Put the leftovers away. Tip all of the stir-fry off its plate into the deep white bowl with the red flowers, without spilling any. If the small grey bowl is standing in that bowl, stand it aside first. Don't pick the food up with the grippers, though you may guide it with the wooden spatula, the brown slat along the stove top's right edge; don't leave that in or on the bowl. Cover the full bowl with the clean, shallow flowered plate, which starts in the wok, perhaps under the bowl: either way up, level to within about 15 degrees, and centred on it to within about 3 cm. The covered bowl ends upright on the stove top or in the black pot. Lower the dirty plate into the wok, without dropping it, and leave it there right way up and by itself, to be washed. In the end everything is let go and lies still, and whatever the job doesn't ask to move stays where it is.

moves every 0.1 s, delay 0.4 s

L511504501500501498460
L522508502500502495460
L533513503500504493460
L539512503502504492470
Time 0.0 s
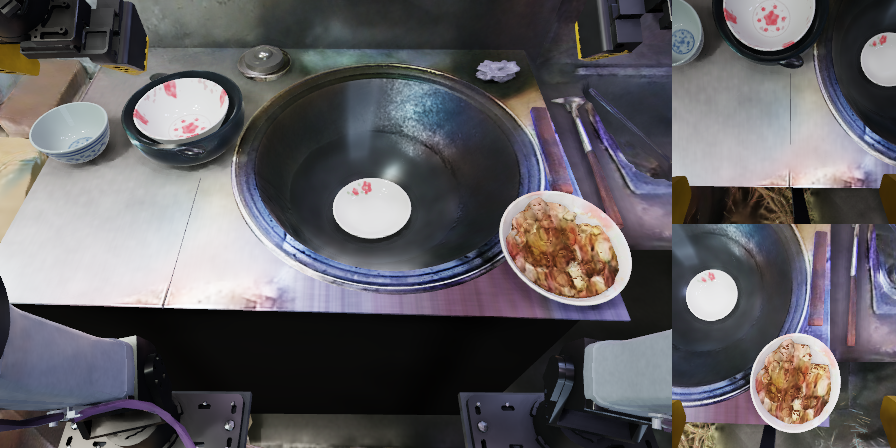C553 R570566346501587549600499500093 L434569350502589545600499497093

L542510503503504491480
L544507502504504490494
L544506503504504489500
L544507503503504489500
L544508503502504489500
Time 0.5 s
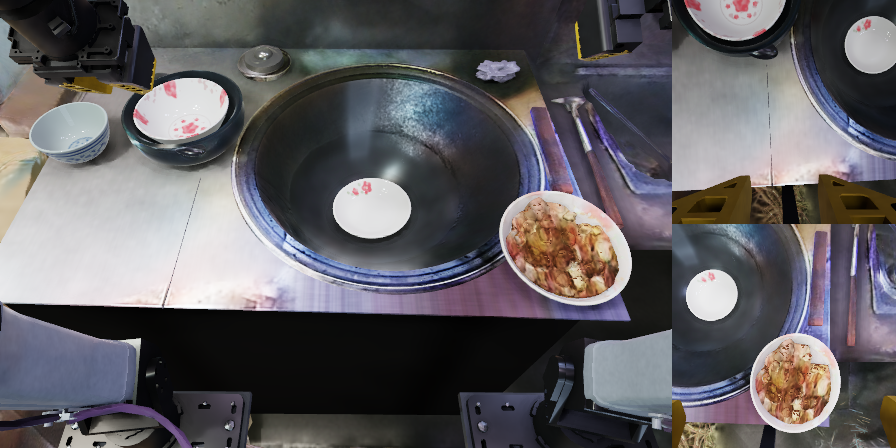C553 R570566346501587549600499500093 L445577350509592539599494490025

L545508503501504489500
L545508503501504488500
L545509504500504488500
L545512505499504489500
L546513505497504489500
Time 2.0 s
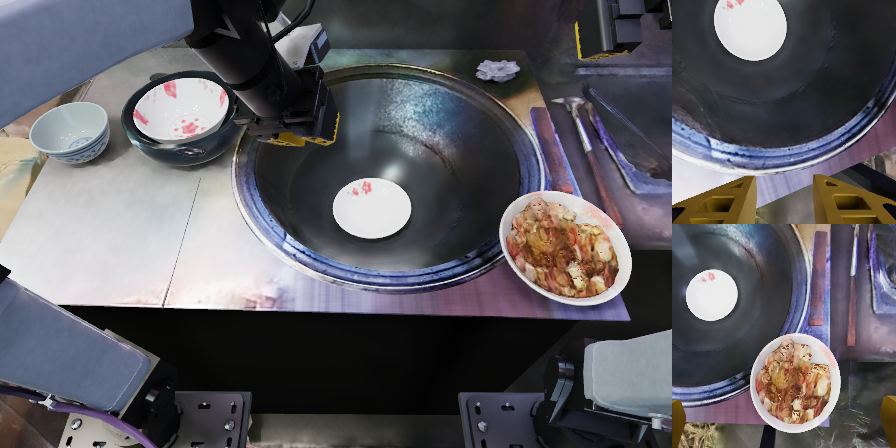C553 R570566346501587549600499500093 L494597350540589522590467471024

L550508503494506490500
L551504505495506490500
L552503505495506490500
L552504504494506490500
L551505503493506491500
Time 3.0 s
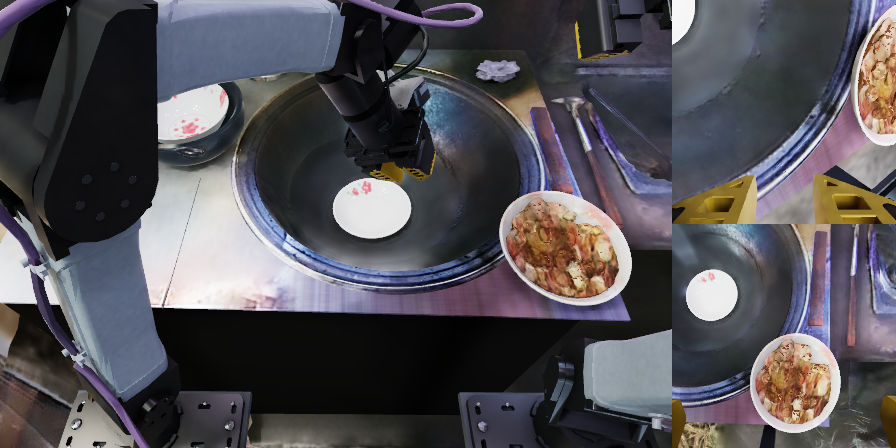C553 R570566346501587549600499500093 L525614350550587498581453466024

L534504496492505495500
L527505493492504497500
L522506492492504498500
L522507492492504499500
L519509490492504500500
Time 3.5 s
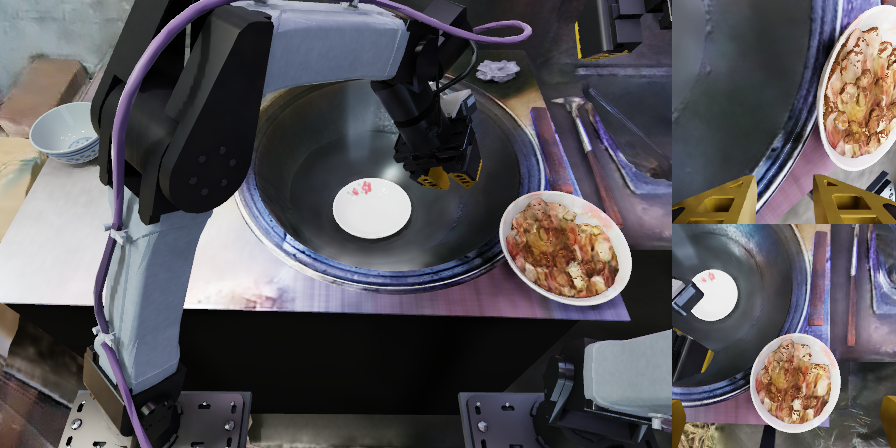C553 R570566346501587549600499500093 L542620352554584488576446464024

L515508489493504500500
L512506489493503500500
L510505490494503500500
L510505491494502500500
L510506490494502500500
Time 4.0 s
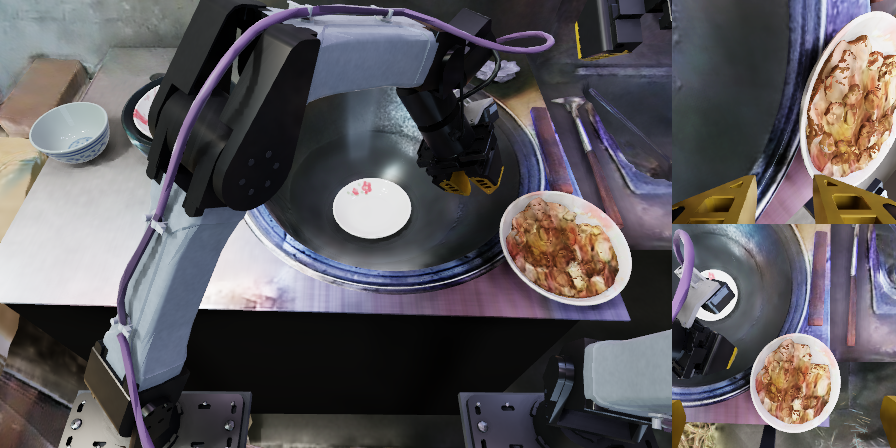C553 R570566346501587549600499500093 L548624352554583483574444463024

L510506490494503500500
L509504491495502500500
L507502492495502500500
L505500492495502500500
L505499493495501500500
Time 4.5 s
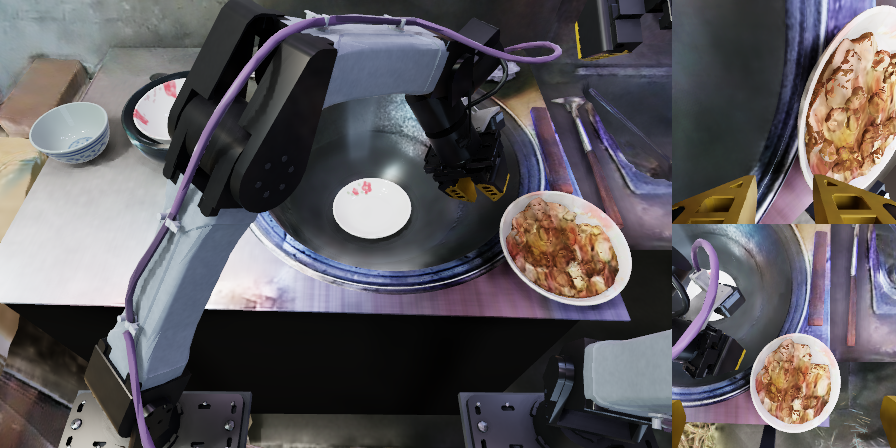C553 R570566346501587549600499500093 L551627351553583481574444463024

L504500492495501500500
L504500492495501500500
L503501492496501500500
L502500494497501500500
L501500497
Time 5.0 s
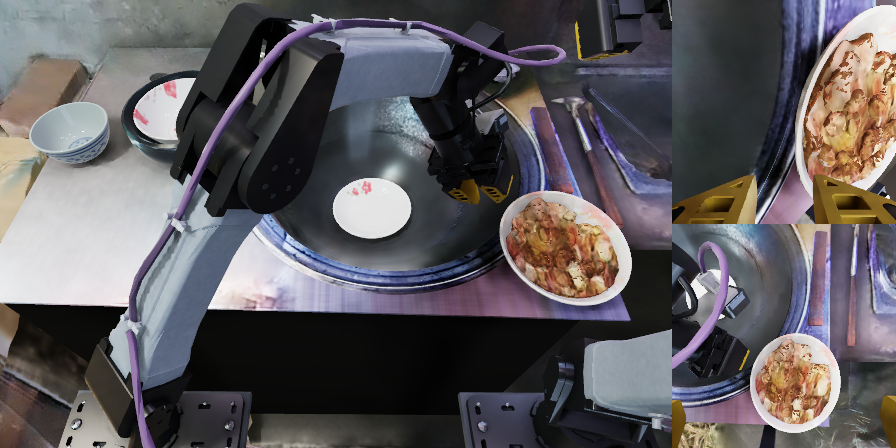C553 R570566346501587549600499500093 L552627351553583481574444463024

hold
hold
hold
hold
L506505501500501500500
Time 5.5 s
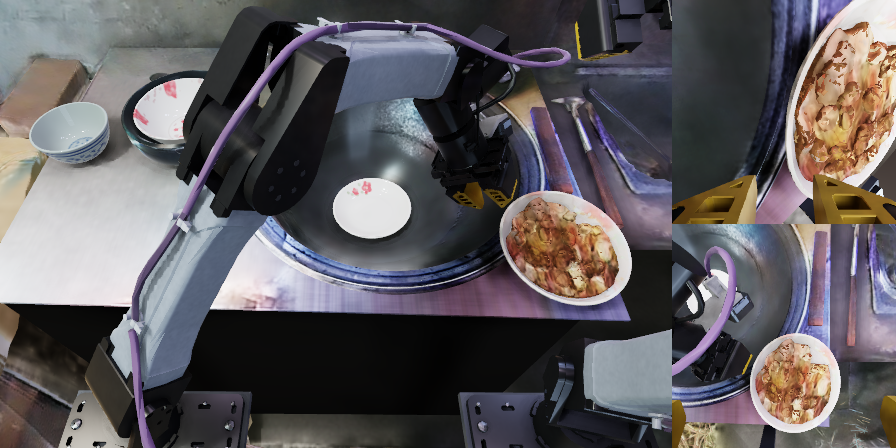C553 R570566346501587549600499500093 L553627349553582477573442464024

L512510500
L515515498500503500500
L514518494499503501500
L511516495499503501500
L509514496
L506511498500501501500
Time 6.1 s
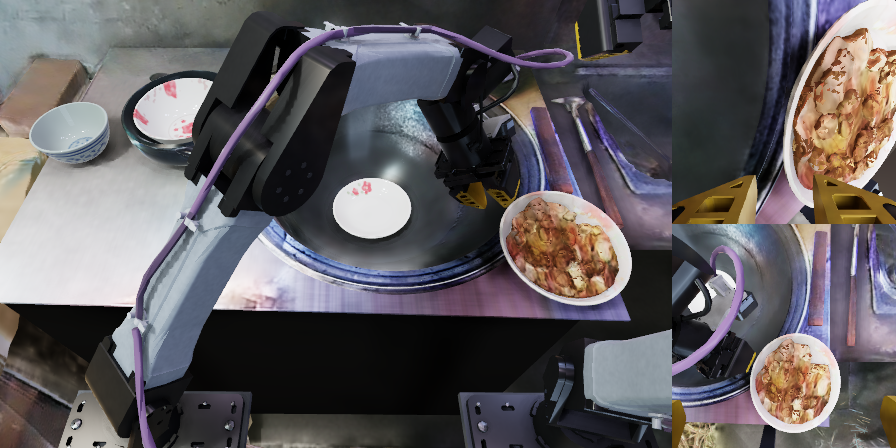C553 R570566346501587549600499500093 L556631349552582476573443464024

L505511499
L505508500
L503505501500501500500
L503502502
L503500502
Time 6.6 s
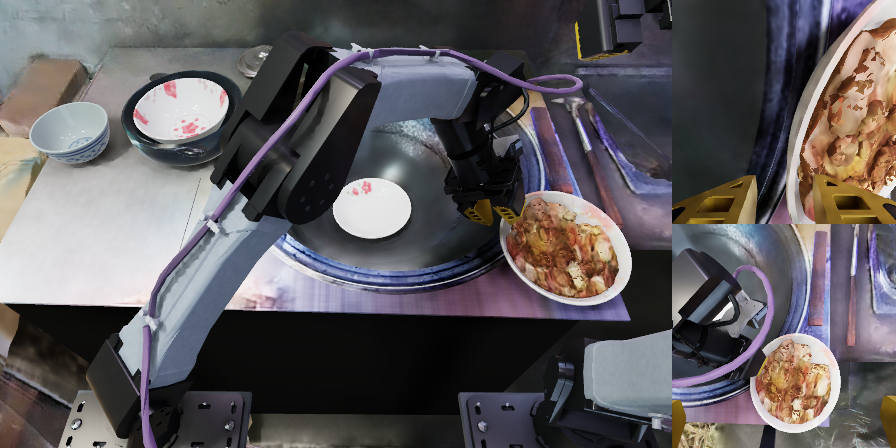C553 R570566346501587549600499500093 L558636347549583473574444463024

L502499500
L503499499
L503499499501500500476
L503499499501500500476
L502500499501500500492
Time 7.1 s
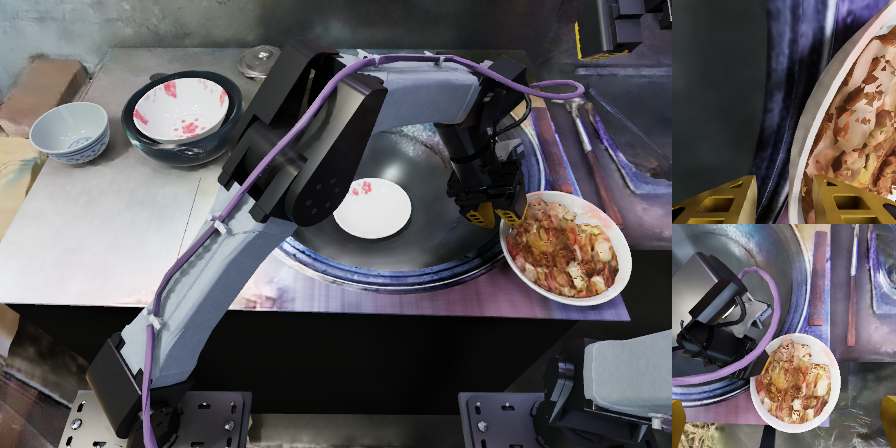C553 R570566346501587549600499500093 L559637347550582473574443463024

L499502501501500501495
L498494500500500502495
L496486498499500502495
L496472498
L496460497498500501495
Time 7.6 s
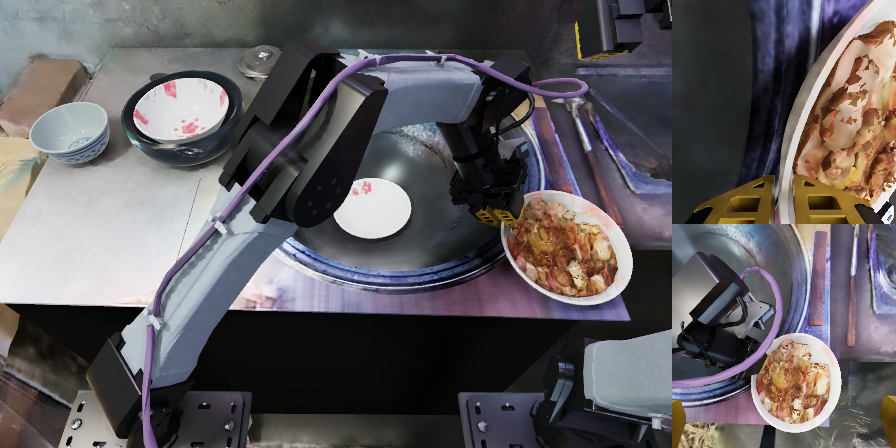C553 R570566346501587549600499500093 L560636347551582472573442462005

L500450500499500498495
L506442502500501493495
L509450502500501490495
L509461501500501490495
L506472499499501491495
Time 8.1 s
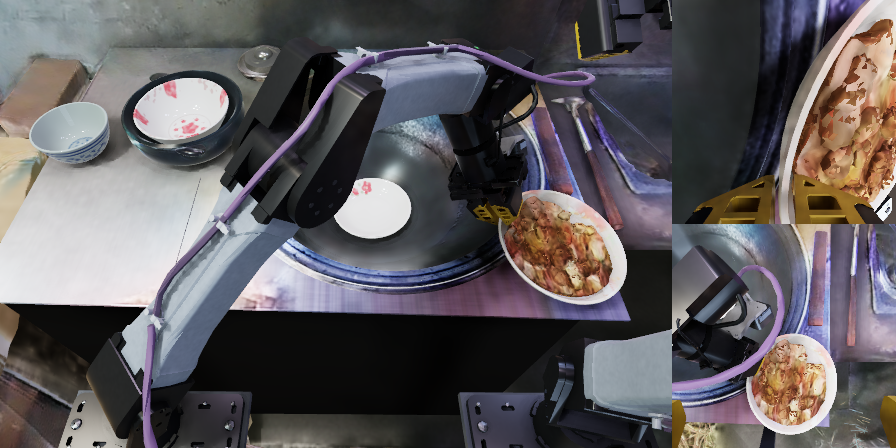C553 R570566346501587549600499500093 L557632346544585471577448464005

L507473499499501491495
L508473501499501490495
L509473501500501490495
L510473500500501490495
L510474499500502491495
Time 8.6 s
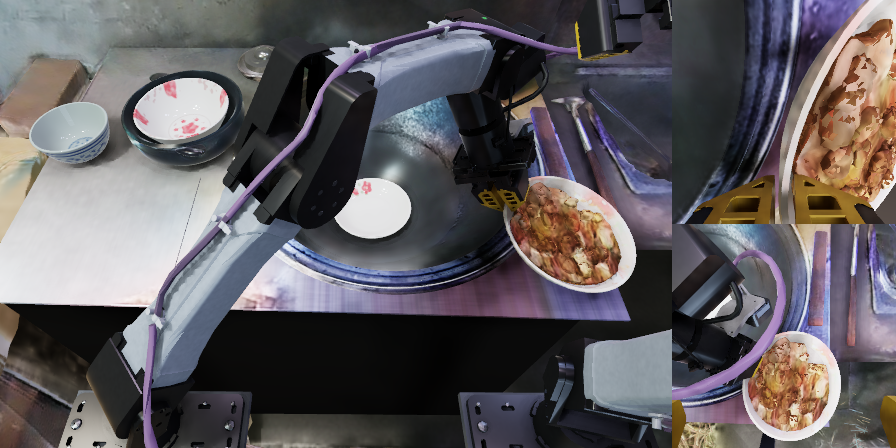C553 R570566346501587549600499500093 L557626346544585471577448464005

L509475500500501491495
L507478500501501493495
L503486500501501496495
L501489502502500497495
L501489502502500498495
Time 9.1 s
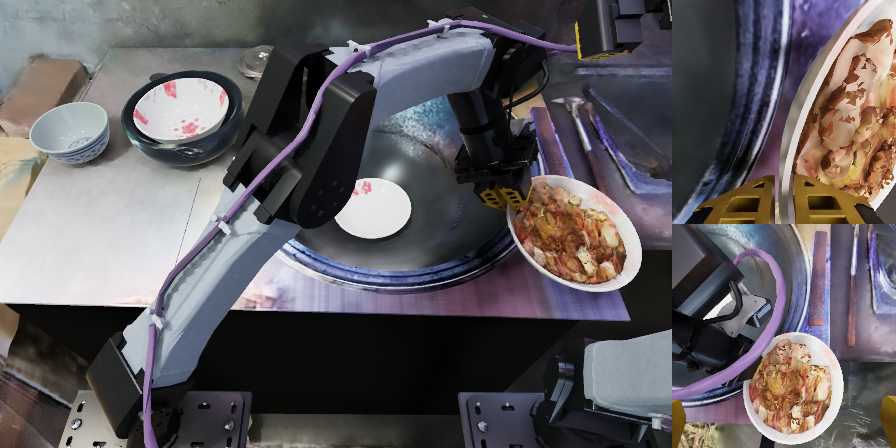C553 R570566346501587549600499500093 L559623346547583470575444464005

L501490502502500498495
L501491502
L500494502
L500497502
hold
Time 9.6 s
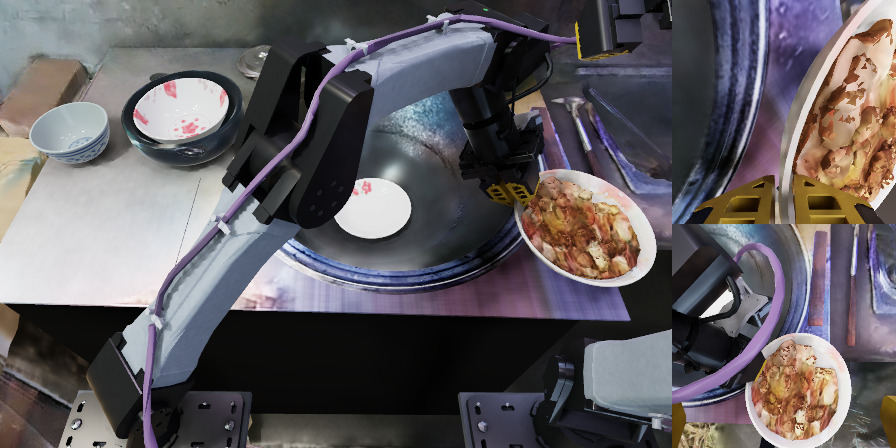C553 R570566346501587549600499500093 L560621345549581469573442464005

hold
hold
L500502500
L500502500
L500502500
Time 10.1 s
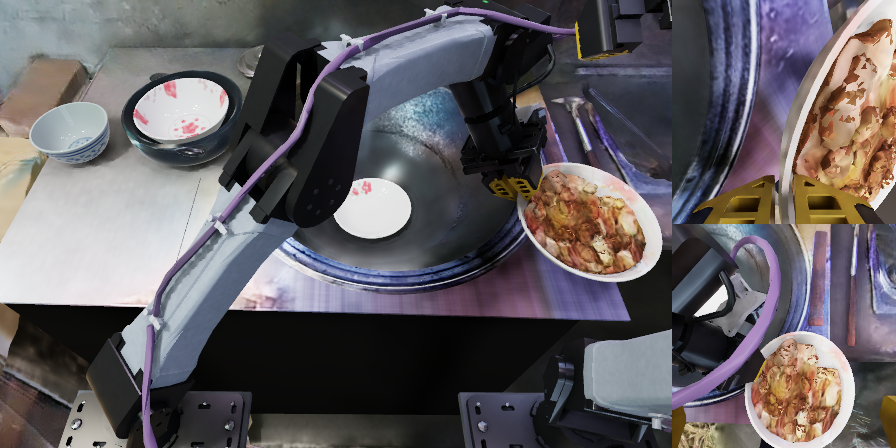C553 R570566346501587549600499500093 L560619346551581470572441463005

L500502500
L500503500
L500503499
L500503499
L491501504501496499495
L482499509503492499495
L469498512503488499495
L463495516503485499495
L461495520505483499495
L461498520505483500495
L461503519505483501495
L460506517504482502495
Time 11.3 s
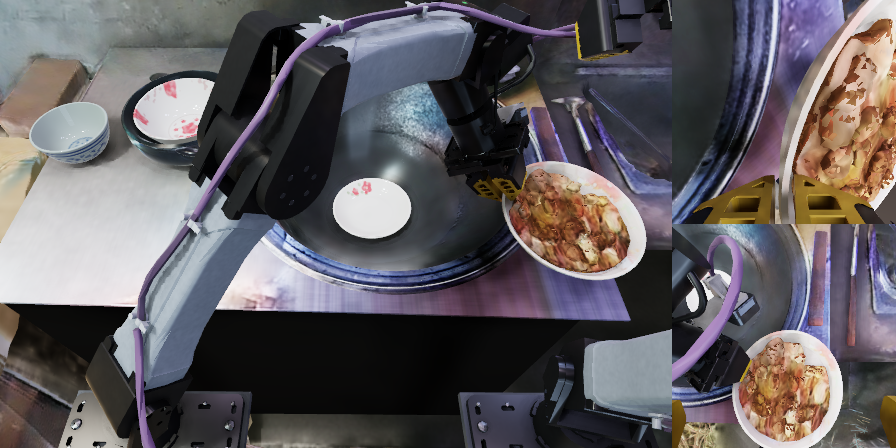C553 R570566346501587549600499500093 L550617347554581475575441470005

R497508505500502502500 L459507517504482503495
R494515511501504503500 L459507518504482503495
R490527515500505505460 L459506519505482503495
R487530519501505505460 L458506519505482503495
R486530521502506506460 L457507518504482503495
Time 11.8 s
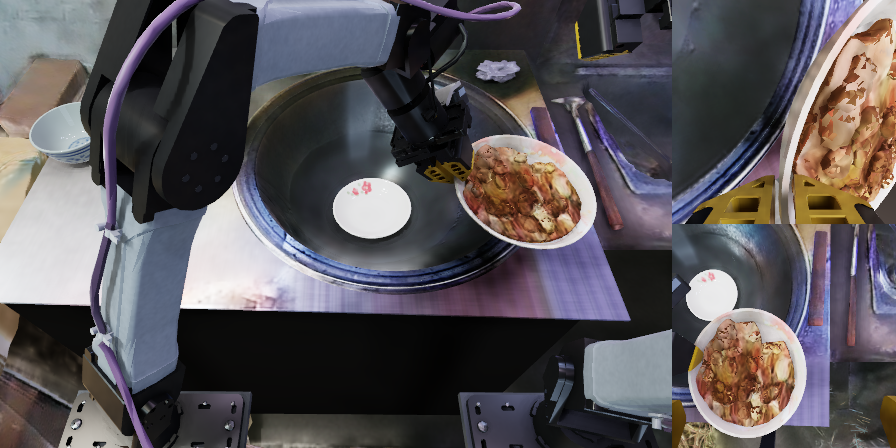C553 R570567346501588548600499500093 L533614351558581487579441483005

R486528522503507506474 L457507518504482503495
R486528523503508506484 L457508518504482504495
R486530524502508506500 L457508518504482504495
R486532525501508506500 L457509518504482504495
R486535525500508506500 L456509518504482504495
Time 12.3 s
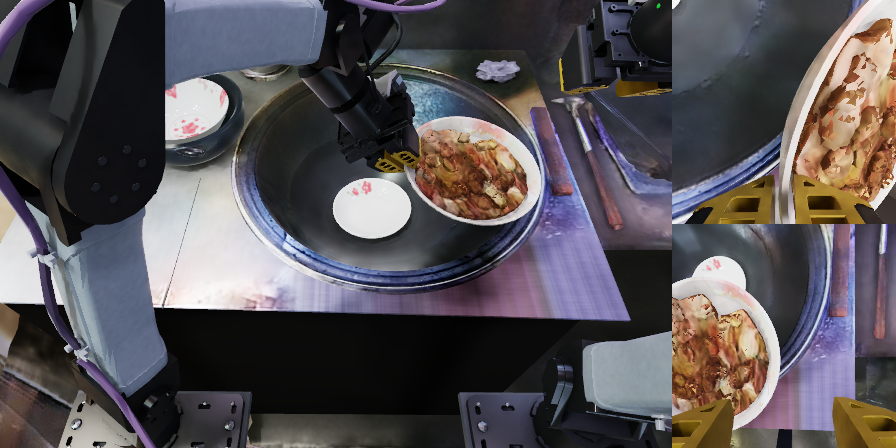C553 R564582350496591542600507495031 L516612356559581500581441497005

R486536525500508505500 L455509518504481505495
R485536524500508505500 L455509519504481505495
R485535524500508505500 L454509519504481505495
R486536524500508505500 L454510519504482505495
R486537524499508505500 L453510518503482505495
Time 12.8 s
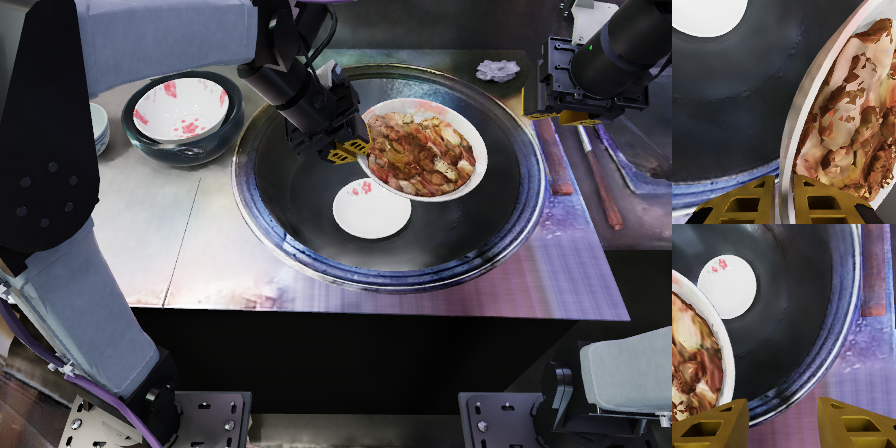C553 R558596356492592539598513488029 L502610360557581512581442510005

R485537524499508505500 L454510518503482506495
R484537523499508505500 L454510517503482506495
R484538522499507505500 L453511516503481506495
R484538521498507505500 L452511516502481506495
R484539521498507505500 L451511517502481506495
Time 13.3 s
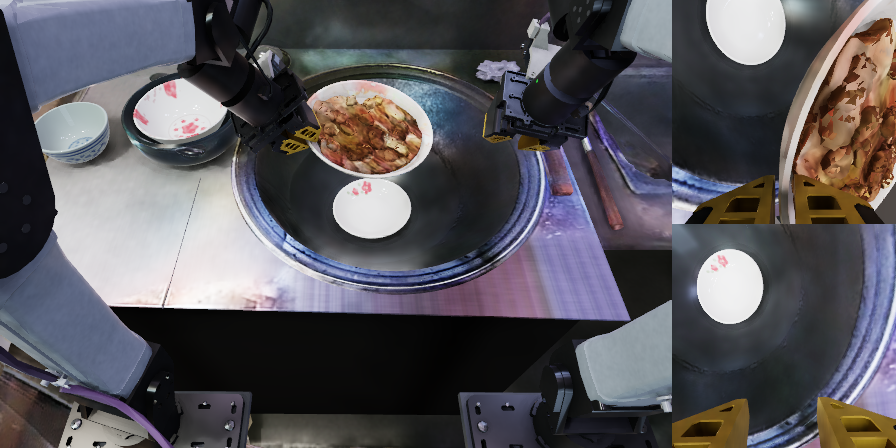C553 R553611362490593534596518480029 L485608365553581525578442524005

R483539520498508505500 L451510518502481506495
R482540519497508505500 L451510517502481506495
R482540519497508504500 L451510516502481506495
R482540519497507504500 L451509516502481506495
R482538519497507504500 L450508517502481507495
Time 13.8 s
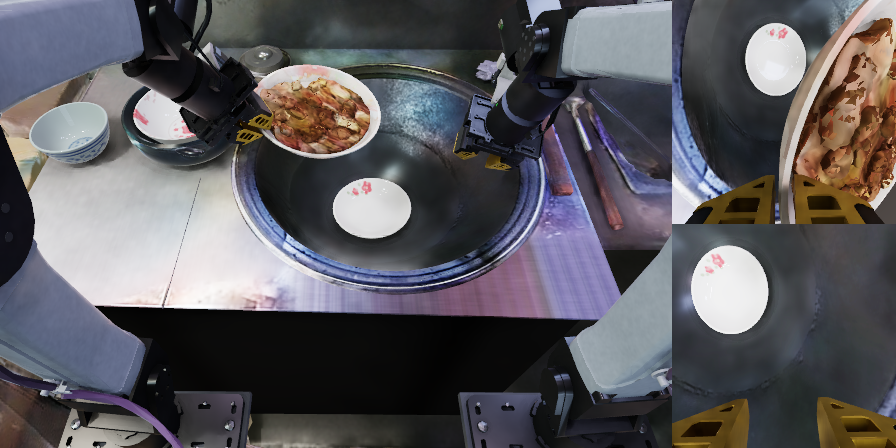C553 R548626368488595530594521472029 L468606369545582536573443538005

R482536522498507504500 L449507518502481507495
R481534524498508505500 L449505519503481507495
R480532527499508505500 L448503521503481507495
R480533526498508505500 L447502524503480507495
R479534524498507505500 L446501527504480508495
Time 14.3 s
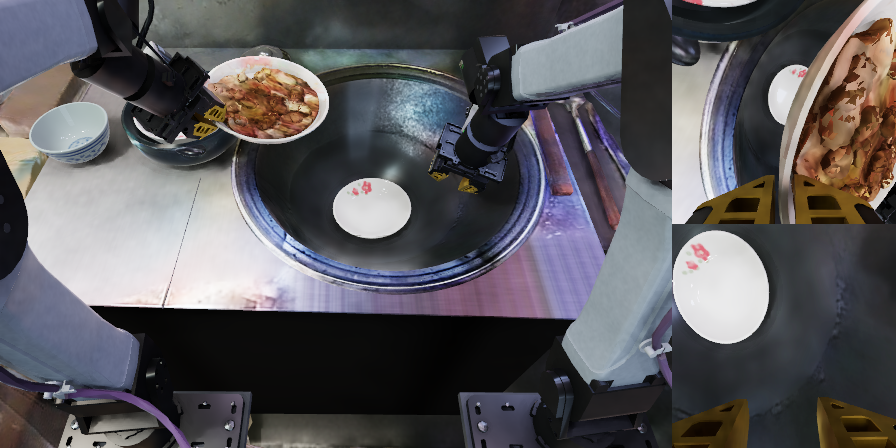C553 R542644372488597523591520463029 L452606372536582543565444551005

R479536521497507504500 L445503528503480508495
R479537519496507504500 L444508527502480507495
R480538518496506504500 L444513527501480507495
R482539516495505503500 L443514527501480507495
R485536511495503502500 L445512527501481508495
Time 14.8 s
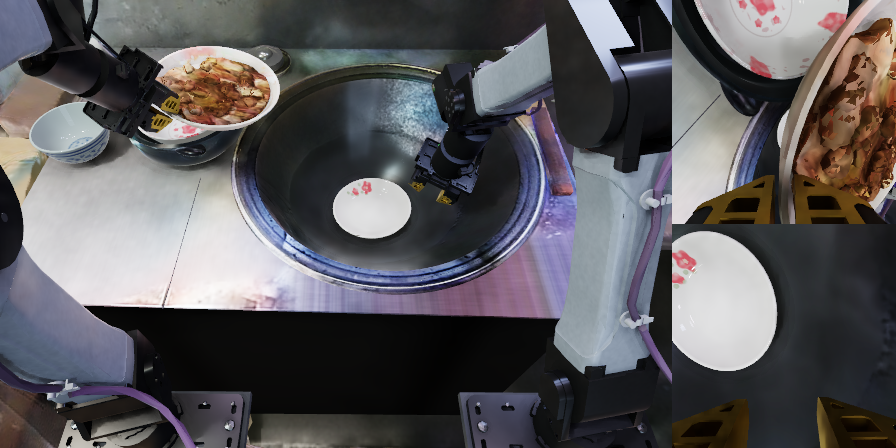C553 R536660380487597518586520454029 L434603376524582552555444562005

R487532507496501502500 L447510527502482508495
R489520503497501502500 L450508526502483508495
R491511502 L452509525502483508495
R493505502 L455510523502484508495
R493504503 L459512522502485508495
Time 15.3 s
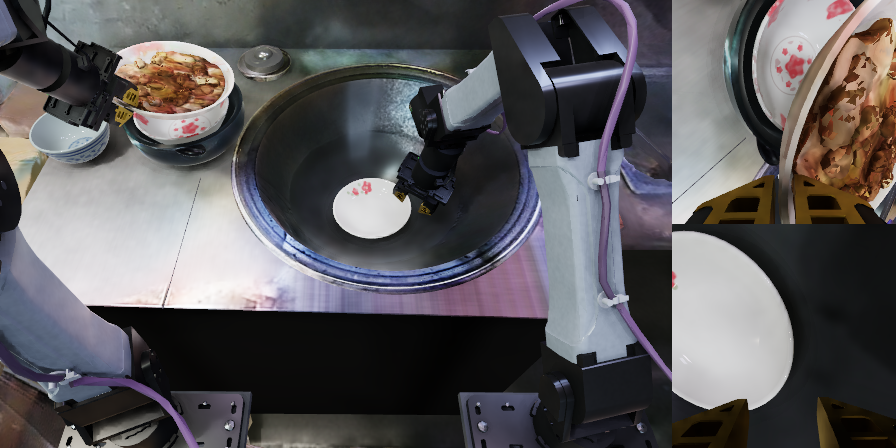C553 R532674384487598514584519449029 L420604379514583554544446571005

R493504501 L465512520502488508495
R494504500 L467512520502488508495
R496504498 L467511520502489508495
R499503498 L467511520502489508495
R501501498 L466511520502489508495
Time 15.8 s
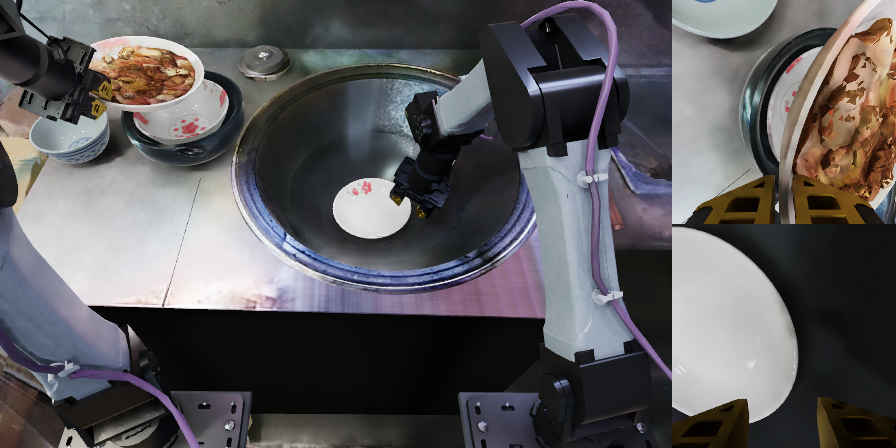C553 R531675385486598514583520448029 L412605382508583555538446575005

L466512520502488508495
L467512519502489508495
L469512519502489508495
L471511518502490508495
L473510517502491508495
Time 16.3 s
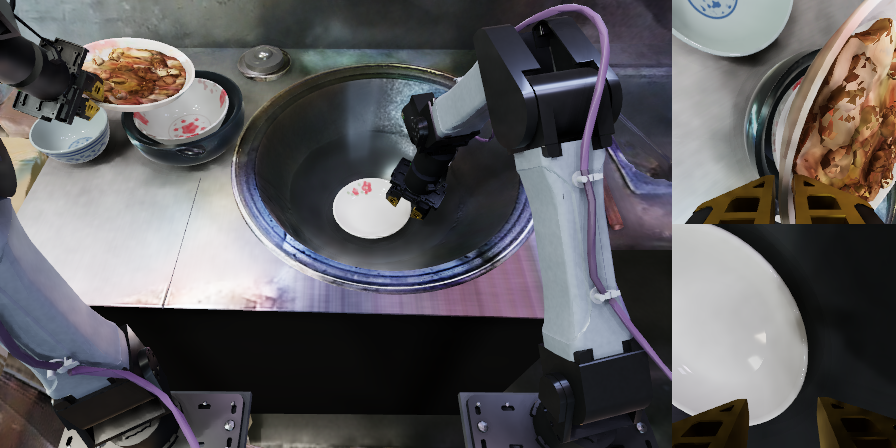C553 R530676385485598513583520448029 L409605383506583555535447577005

L474510517502491508495
L474509517502492508495
L474509517502492508495
L475509517502492508495
L477508514502492508495
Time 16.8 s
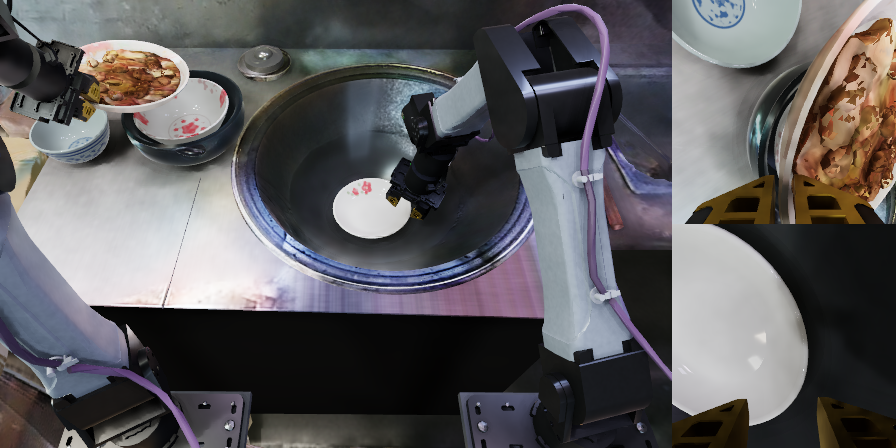C553 R530676385485598513583520448029 L407606383505583555534447578005

L481504510503494507495
L486498508503496506495
L491496506503498504495
L496498504502499502495
hold
hold
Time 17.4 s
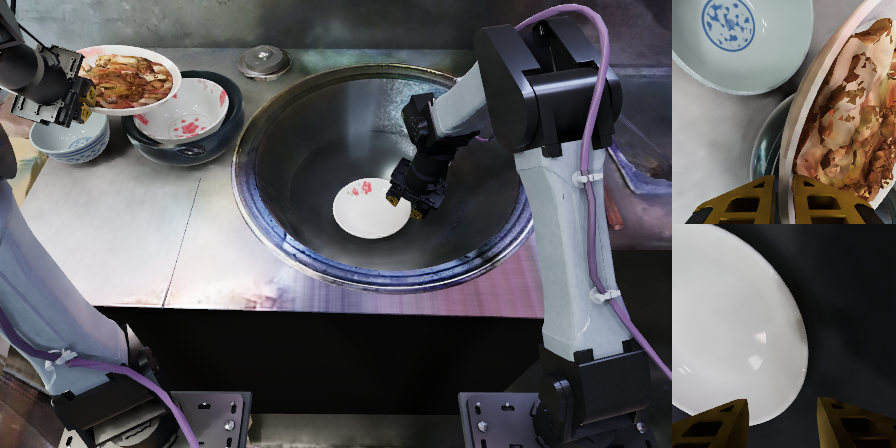C553 R530676385485598513583520448029 L402609387497583556532448579005

hold
L501502499
L501502499
L501502499
L501502499
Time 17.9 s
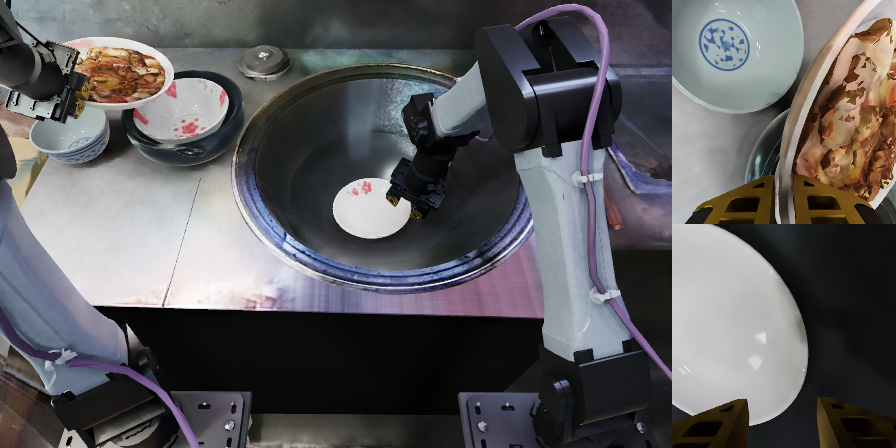C553 R530676385485598513583520448029 L401609388495582557532447579005

L501501499
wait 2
R501509501499500500500 L502502500500500505495
R503518503498500499500 L502503501500499510495
R502524504497500499500 L504505501501499514495
R500529504497500499500 L508506499500499516495
R499527504497500499500 L511504498501500517495
R498523504 L509496499502500519495
R498519506499499500500 L505489499504500520495
R498517505 L503485498505499521495
R499514504 L501486495503498520495
